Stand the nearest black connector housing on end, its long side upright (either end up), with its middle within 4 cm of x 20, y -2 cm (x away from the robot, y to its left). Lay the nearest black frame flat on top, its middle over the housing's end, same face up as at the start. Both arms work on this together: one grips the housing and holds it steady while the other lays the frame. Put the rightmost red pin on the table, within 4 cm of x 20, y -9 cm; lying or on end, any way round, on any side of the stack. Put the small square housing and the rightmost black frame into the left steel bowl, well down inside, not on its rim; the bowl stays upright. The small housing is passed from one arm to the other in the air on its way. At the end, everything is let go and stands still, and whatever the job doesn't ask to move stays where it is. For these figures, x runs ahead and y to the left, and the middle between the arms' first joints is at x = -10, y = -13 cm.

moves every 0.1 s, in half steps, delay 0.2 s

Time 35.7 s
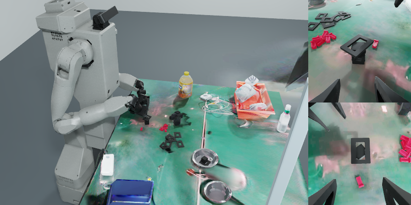C535 R480805655526582550589501453061e363790613 L484820686520535409402500478045e369772752

hold
hold
hold
hold
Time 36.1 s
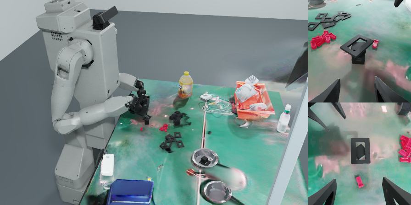C535 R480805655526582550589501454061e363790614 L484820686520535409402500478045e369772752

hold
hold
hold
hold
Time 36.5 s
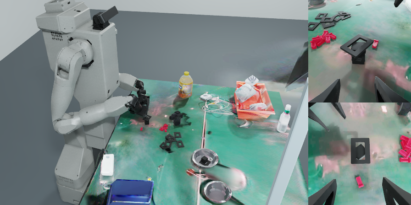C535 R480805655526582550589501454061e363790614 L484820686520535409402500478045e369772752

done
